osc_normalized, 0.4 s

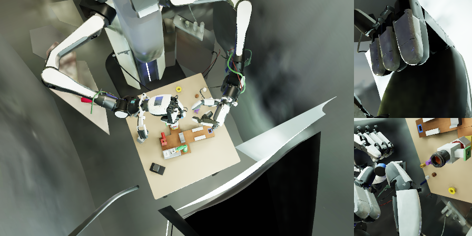R 435 14 239, 0 78 -63, -24 -61 -75, 15, tips 44 94 64, 45 52 70, 22 75 5, 35 74 -9, 46 75 -28. L 442 71 220, -21 -82 54, 93 -34 -14, 26, tips 39 -100 72, 39 -48 74, 22 -73 14, 36 -74 -2, 51 -73 -16. Camera 766 -135 1452, -26 10 -96, 37 93 0

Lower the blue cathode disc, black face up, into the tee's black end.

[-0.047, -0.029, -0.083, -0.294, 0.280, -0.101, 0.90, 0.000, 0.000, 0.000, 0.000, 0.000, 0.000, 0.000, 0.000, 0.000, 0.000, 0.000, 0.000, 0.000, 0.000, 0.000, -0.131, 0.133, -0.134, 0.427, -0.016, 0.019, 0.32, 0.000, 0.000, 0.000, 0.000, 0.000, 0.000, 0.000, 0.000, 0.000, 0.000, 0.000, 0.000, 0.000, 0.000, 0.000]
